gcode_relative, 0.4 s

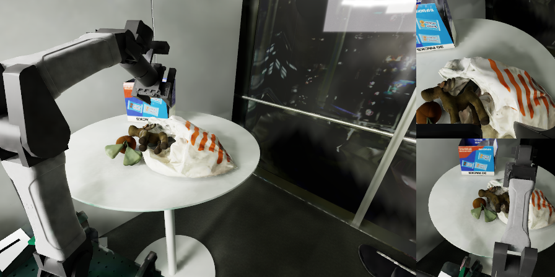R 422 61 249, 80 10 -59, 13 -99 1, 74. Camera -115 -342 443, 83 35 -43, 40 -91 4

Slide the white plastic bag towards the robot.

G91 G1 X-0.4 Y0.6 Z-0.1 A0.0 B0.0 C0.0 S74.0
